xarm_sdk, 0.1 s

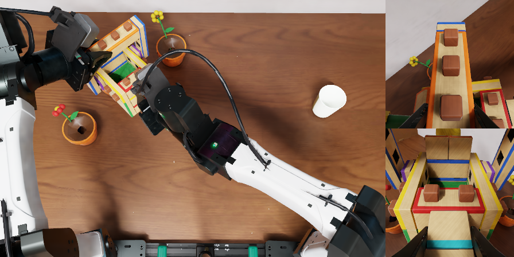R 336 136 269, 67 60 -43, 68 -74 2, 32. L 391 216 346, 62 -61 -50, -73 -68 -8, 31. Camera 24 31 901, 34 0 -94, 0 -100 0
right.set_servo_cartesian([336.3, 136.5, 268.8, 176.7, -64.7, 45.5])
right.set_gripper_position(299)
left.set_servo_cartesian([391.2, 216.2, 345.7, -170.7, -59.4, -55.3])
left.set_gripper_position(293)

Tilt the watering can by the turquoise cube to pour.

right.set_servo_cartesian([336.0, 133.4, 288.0, 178.6, -68.2, 43.3])
right.set_gripper_position(286)
left.set_servo_cartesian([381.9, 206.5, 332.7, -180.2, -59.7, -48.0])
left.set_gripper_position(0)
